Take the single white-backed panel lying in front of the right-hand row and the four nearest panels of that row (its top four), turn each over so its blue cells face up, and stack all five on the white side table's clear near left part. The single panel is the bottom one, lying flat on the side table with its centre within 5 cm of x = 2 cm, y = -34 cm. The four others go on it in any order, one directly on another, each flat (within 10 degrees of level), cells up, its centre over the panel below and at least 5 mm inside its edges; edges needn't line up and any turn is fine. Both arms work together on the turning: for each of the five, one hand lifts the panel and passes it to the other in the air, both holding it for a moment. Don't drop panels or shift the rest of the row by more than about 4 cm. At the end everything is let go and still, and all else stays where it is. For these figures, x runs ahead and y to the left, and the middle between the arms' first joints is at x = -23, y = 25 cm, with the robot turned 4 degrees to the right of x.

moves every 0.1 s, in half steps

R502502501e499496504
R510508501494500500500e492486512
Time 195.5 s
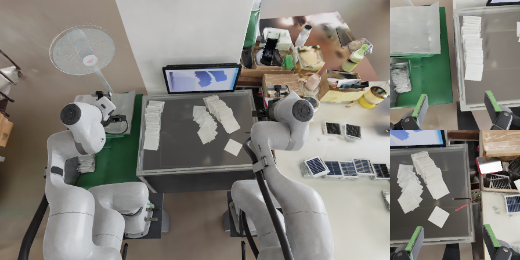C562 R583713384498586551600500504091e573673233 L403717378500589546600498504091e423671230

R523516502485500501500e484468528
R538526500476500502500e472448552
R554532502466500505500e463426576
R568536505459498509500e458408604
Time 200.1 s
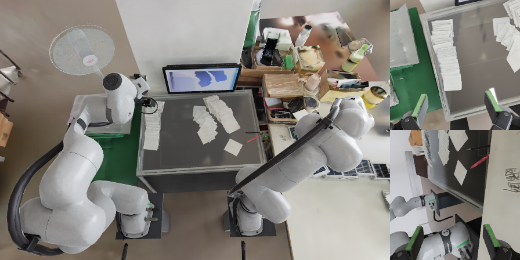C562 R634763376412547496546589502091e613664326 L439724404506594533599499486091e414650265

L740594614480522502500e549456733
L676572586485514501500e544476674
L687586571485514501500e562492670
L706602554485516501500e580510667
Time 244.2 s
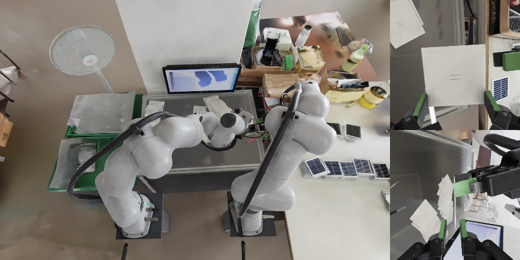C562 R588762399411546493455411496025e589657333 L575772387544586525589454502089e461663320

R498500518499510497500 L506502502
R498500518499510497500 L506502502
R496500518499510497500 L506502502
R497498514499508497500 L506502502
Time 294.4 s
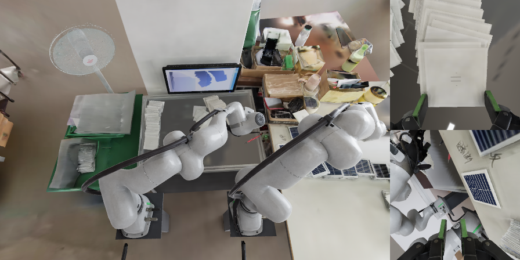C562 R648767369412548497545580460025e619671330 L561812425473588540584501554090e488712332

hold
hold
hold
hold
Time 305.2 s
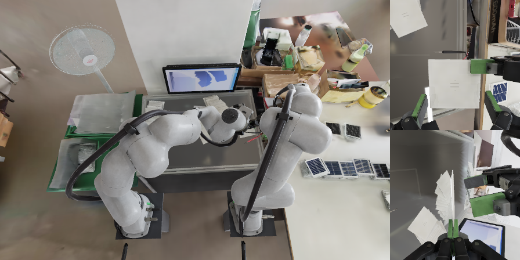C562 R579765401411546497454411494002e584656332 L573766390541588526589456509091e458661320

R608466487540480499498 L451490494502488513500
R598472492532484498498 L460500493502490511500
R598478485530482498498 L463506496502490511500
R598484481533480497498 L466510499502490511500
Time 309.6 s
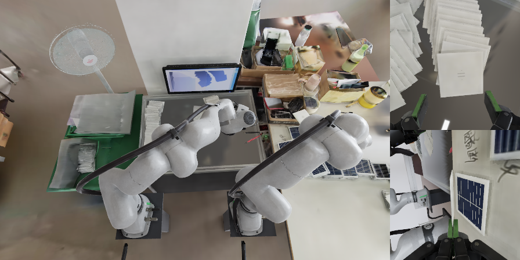C562 R641783362411545497545589501002e621673330 L555800423485589544588491547091e481689328

R518516498501500496523 L511546504504494506500
R513510498501498498523 L509544503502496505500
R515510501501498498521 L509542503502496505500
R518510504501498498512 L508540503502496505500
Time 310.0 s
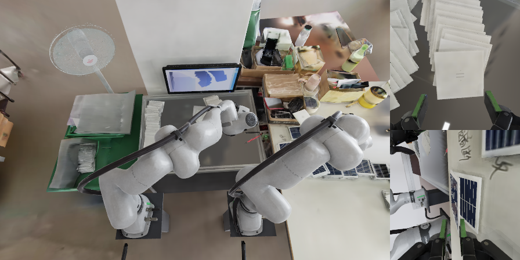C562 R642785361412546497546589502024e622674330 L556804423483588545587492549091e483693328

R525512507 L508536503502496505500
R530514504 L506536500502496505500
R537512504 L506534500
R541508504 L506532500
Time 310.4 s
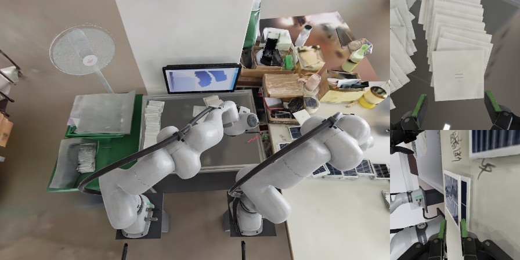C562 R646787362412548497548588502025e624676330 L556806424481587545587493550091e484696329

R546502503 L504530499
R547494504 L503526499
R546462507484506505500 L501524496
R543434511469514504500 L501524496
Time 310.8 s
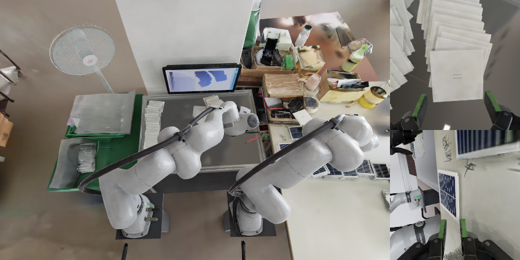C562 R652788362413548498548587502025e627679330 L557806424481587546587493549091e485697329

R530438510469514504500 L499522496
R511432517468514502500 L501520496
R493432521470514502500 L501514496
R481430523470514502500 L503508499
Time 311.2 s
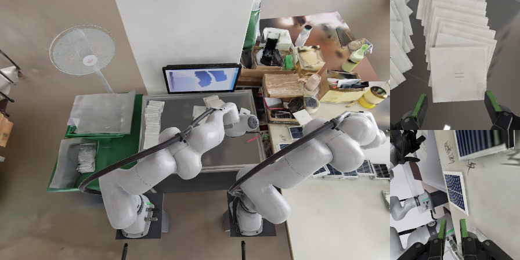C562 R655780364412547497547587486025e627679330 L557809424480587545586493550091e485699329

R479430524472514501500
R480442521478512501500
R479448518478512501500
R477454517478514501500
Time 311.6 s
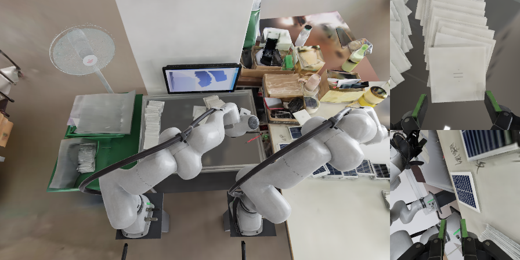C562 R654774366412548495548585476025e625676330 L557809424480587546586493550091e486699329

R476460515478514503500
R473460516480514504500
R472462514482514502500
R472462514482514502500
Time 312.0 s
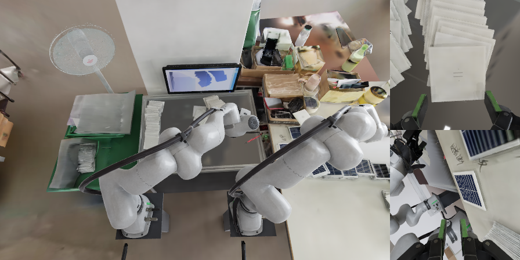C562 R653772367412548495547583469025e624675331 L557809424480587546586493550091e486699329

R472462514482514502500
R473464512486512504500
R475470510490510503500
R477474507492508504500
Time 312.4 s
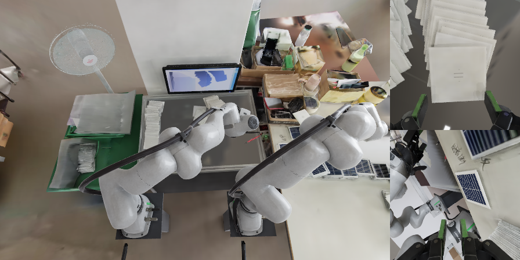C562 R652770368412548495546581464025e622674331 L557810424480587546586493550091e485699329

R479476505493508502500
R479476505495508502500
R479476505495508502500
R481480506495506502500
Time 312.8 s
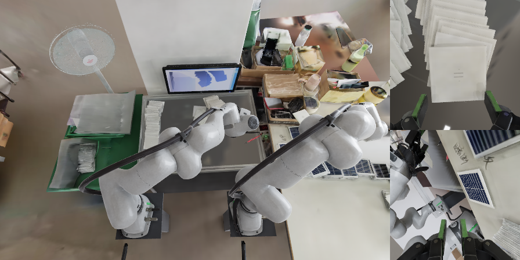C562 R651769368412547496545581462025e622674331 L557810424480587546586493550091e485699329

R488486504
R493492502
hold
hold
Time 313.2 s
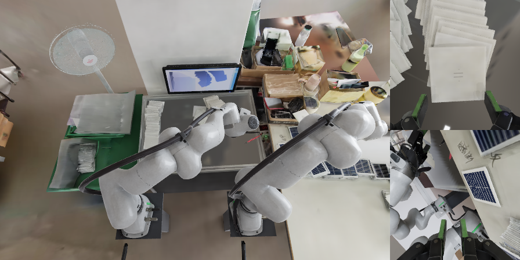C562 R649766369412547496544580460025e620672331 L557809424480587546586493550091e485699329

R503504499
R504504501
R504504501
R504504501
R504504501
R504504501
R504504501
R504504501
R504504501
R504502501
R504502501
R504502501
R504502501
R506500502
R504500501
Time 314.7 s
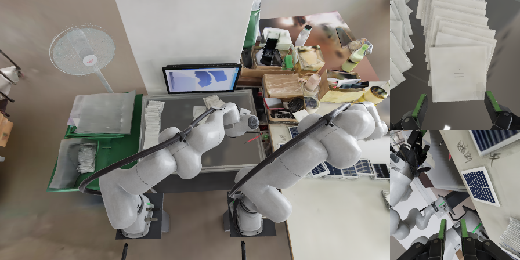C562 R649767369412547496544580459025e620672331 L557809424480587545586493550091e485699329

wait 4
L499502504
L498506506498498499500
L497512509
L495516513
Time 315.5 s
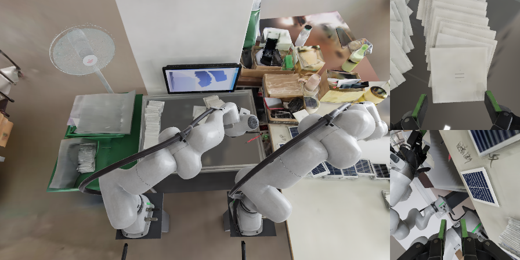C562 R649767369412547496544580459025e620672331 L556809424480587545586493551091e485699329

L495520513
L498524512497498497500
L502526511
L505524510
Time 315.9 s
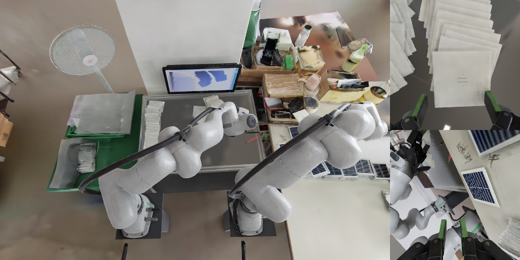C562 R649767369412547496544580459025e620672331 L555810425479587544585494552091e485699330

L512522508
L520520505
L521520505
L524520510
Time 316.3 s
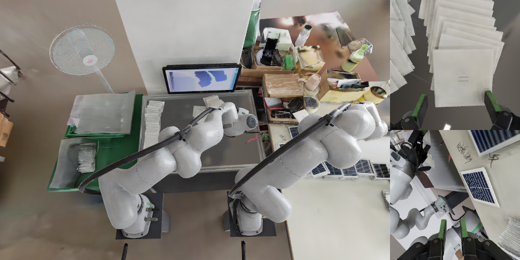C562 R649767369412547496544580459025e620672331 L555811424479587544585494552091e485699330

L523520514
L523520519
L523520519
L523522520498498499500
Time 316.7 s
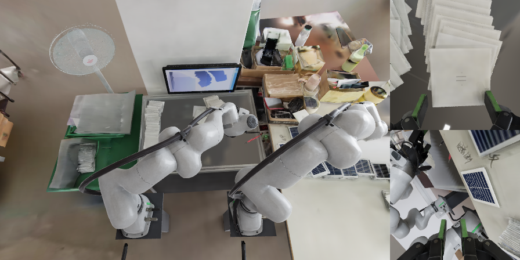C562 R649767369412547496544580460025e620672331 L556812425480587544586494551091e485701331

L523524520497498501500
L521524518496496505500
L522526516494496506500
L520528515494498506500
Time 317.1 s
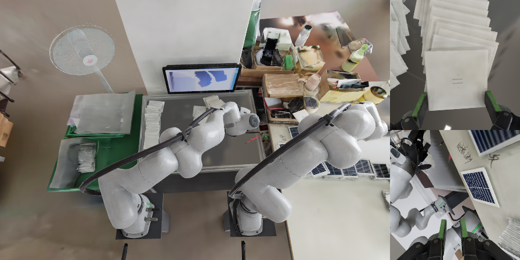C562 R649767369412547496544580460025e620672331 L557812426477587544585495553091e486704331

L520530515492498506500
L518532515492498506500
L517532512492498504500
L519530513495500502500
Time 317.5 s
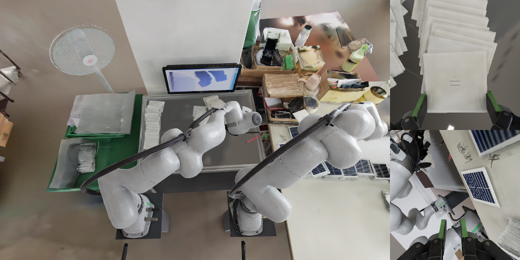C562 R649767369412547496544580460025e620672331 L557813427474587542584500554091e486709333

L518528510
L516528508
L513530505494500500491
L511530504494500500491
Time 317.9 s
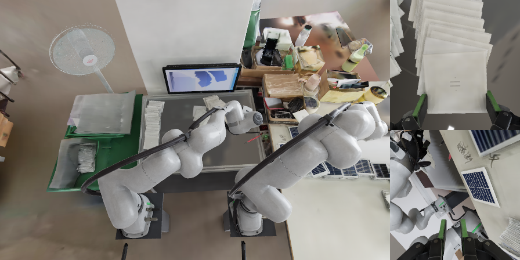C562 R649767369412547496544580460025e620672331 L559813428473587542584500554090e487711333

L509532503494500500492
L509532503494500498493
L508532503496500499493
L509530499
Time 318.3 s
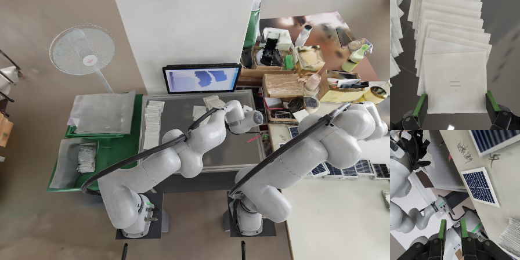C562 R649767369412547496544580460025e620672331 L559813429473587541584500554089e487713334

L509528499
L510528497
L500500500500500500490
hold
hold
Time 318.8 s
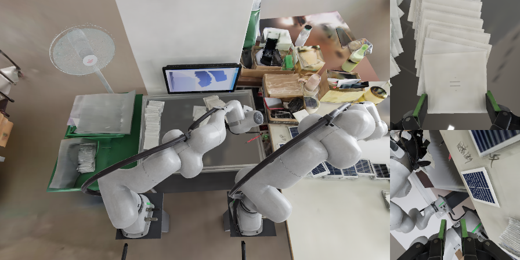C562 R649767369412547496544580460025e620672331 L559813429473587541584500554089e487713334

hold
hold
hold
hold
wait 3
